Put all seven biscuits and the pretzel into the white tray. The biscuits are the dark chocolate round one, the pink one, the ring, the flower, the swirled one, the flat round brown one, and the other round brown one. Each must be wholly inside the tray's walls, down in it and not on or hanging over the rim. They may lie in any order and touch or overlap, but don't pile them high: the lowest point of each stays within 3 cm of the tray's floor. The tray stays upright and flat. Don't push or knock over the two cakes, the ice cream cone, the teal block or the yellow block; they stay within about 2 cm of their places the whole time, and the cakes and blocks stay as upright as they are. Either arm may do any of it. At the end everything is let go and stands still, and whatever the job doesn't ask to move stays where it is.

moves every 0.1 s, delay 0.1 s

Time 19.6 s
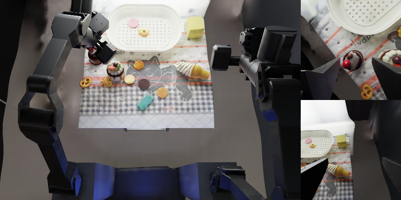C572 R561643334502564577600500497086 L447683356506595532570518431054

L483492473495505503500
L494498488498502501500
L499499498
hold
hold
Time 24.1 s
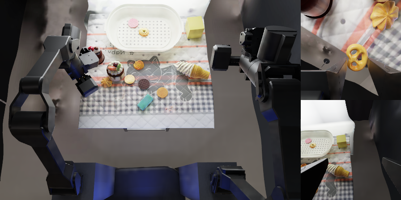C572 R561643334502564577600500497086 L436708335500600498558498419031

hold
L505491506504499500490
L518471520510495498490
L533446533518492496490
L542429537522490493490
L540430528520491491490
L529451516513494493490
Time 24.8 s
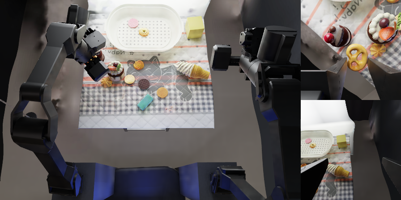C572 R561643334502564577600500497086 L451683349506596526569515429030

L511479506505497497490
L502496501
hold
hold
hold
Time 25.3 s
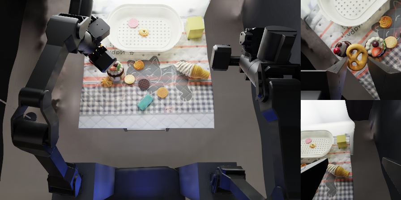C572 R561643334502564577600500497086 L454678351508595530571516431030

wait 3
L503502506501500499490
L511507521502497496490
L523514540504493493490
L533524555505490491490
L539532562505489488490
L543539561505488487490
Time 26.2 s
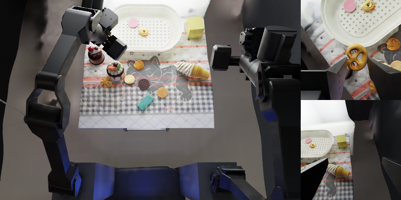C572 R561643334502564577600500497086 L466688371514592538580512441030

L543542555504489487490
L538541546503490488490
L530534533503492490490
L520521519502495493490
L509509507501498497490
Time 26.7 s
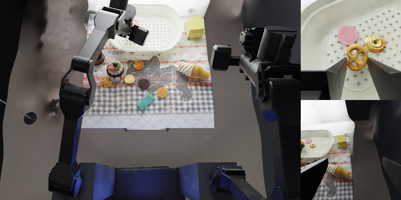C572 R561643334502564577600500497086 L482708391523586546590500456030

L502500502
hold
hold
hold
L500501500500500500525
